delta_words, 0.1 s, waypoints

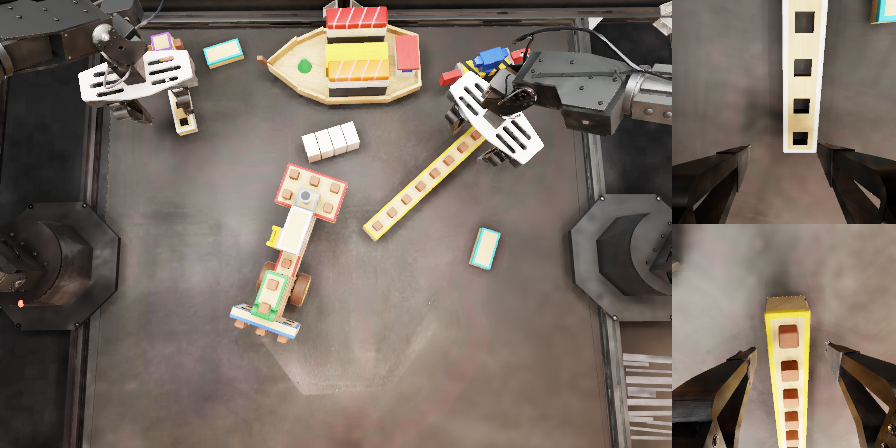R 221 660 221, -1 100 -1, 67 0 -75, 53. L -271 637 262, 0 100 -2, 97 1 25, 52. Camera 697, 0 99 13, 100 0 0

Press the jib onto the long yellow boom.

R down 14 tipaway 0 open 1 L right 10 down 16 away 15 tipaway 1 open 1
